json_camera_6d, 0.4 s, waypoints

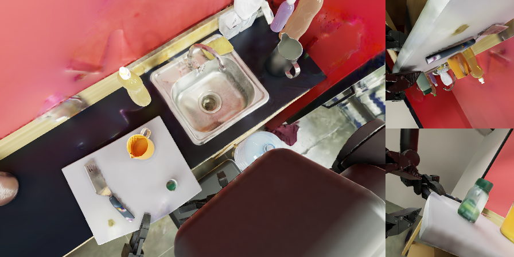R -46 324 825, -97 25 -6, -13 -29 95, 61. L -176 322 824, 29 -93 20, 48 -4 -88, 37. Camera 885, 0 -22 -98
{"right": {"position": [-0.046, 0.324, 0.825], "rotation": [-0.226, -0.924, -0.310, -0.130, -0.287, 0.949], "gripper": 0.061}, "left": {"position": [-0.176, 0.322, 0.824], "rotation": [-0.829, -0.355, -0.431, 0.475, -0.042, -0.879], "gripper": 0.037}}

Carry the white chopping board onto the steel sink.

{"right": {"position": [-0.046, 0.325, 0.825], "rotation": [-0.230, -0.922, -0.313, -0.125, -0.291, 0.949], "gripper": 0.060}, "left": {"position": [-0.169, 0.321, 0.826], "rotation": [-0.831, -0.352, -0.432, 0.475, -0.044, -0.879], "gripper": 0.060}}
